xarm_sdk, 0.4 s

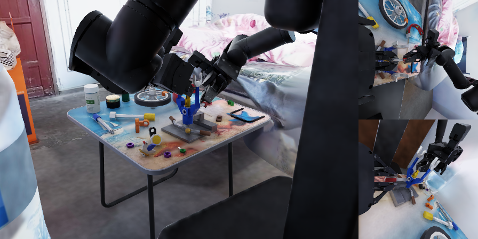R 356 -90 80, -40 84 -36, 71 3 -71, 16. L 343 9 143, 4 -82 -57, -100 -6 1, 12. Camera -349 657 461, 69 -61 -40, -66 -75 0
right.set_servo_cartesian([355.9, -90.1, 80.3, -117.1, -37.5, 42.9])
right.set_gripper_position(133)
left.set_servo_cartesian([343.2, 8.7, 143.0, 179.4, -55.1, -86.3])
left.set_gripper_position(95)

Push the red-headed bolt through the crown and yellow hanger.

right.set_servo_cartesian([355.8, -90.1, 80.3, -117.2, -37.5, 42.9])
right.set_gripper_position(0)
left.set_servo_cartesian([341.7, 9.9, 140.7, 179.2, -55.1, -86.2])
left.set_gripper_position(0)
